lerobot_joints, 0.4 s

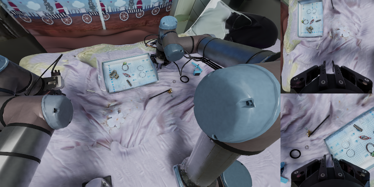R joints 86 -64 96 -122 -90 25, 625 -193 118, 0 -1 -100, 48 88 -1, 19. L joints 79 -102 119 -115 -89 -101, 440 341 269, 14 0 -99, -99 -3 -14, 24. Camera 162 36 785, 40 -9 -91, -21 -98 0
{"right_j1.pos": 86.0, "right_j2.pos": -63.9, "right_j3.pos": 96.4, "right_j4.pos": -122.2, "right_j5.pos": -90.3, "right_j6.pos": 25.4, "right_grip.pos": 22, "left_j1.pos": 79.4, "left_j2.pos": -102.3, "left_j3.pos": 119.4, "left_j4.pos": -115.3, "left_j5.pos": -88.9, "left_j6.pos": -101.4, "left_grip.pos": 28}

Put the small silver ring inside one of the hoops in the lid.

{"right_j1.pos": 75.0, "right_j2.pos": -72.8, "right_j3.pos": 112.9, "right_j4.pos": -130.1, "right_j5.pos": -90.9, "right_j6.pos": 52.8, "right_grip.pos": 32, "left_j1.pos": 79.4, "left_j2.pos": -102.3, "left_j3.pos": 119.4, "left_j4.pos": -115.3, "left_j5.pos": -88.9, "left_j6.pos": -101.4, "left_grip.pos": 27}
